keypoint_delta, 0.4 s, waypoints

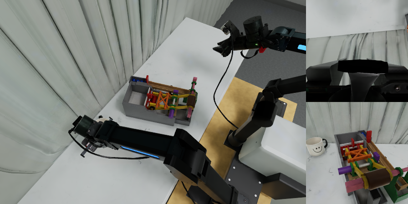R 297 596 661, -61 61 51, -66 -3 -75, 43. L -253 715 265, -45 83 32, -54 3 -84, 34. Camera 874, -1 86 52, 100 1 0

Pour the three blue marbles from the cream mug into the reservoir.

R544512487504481515502481529 L484545525520509506519507495
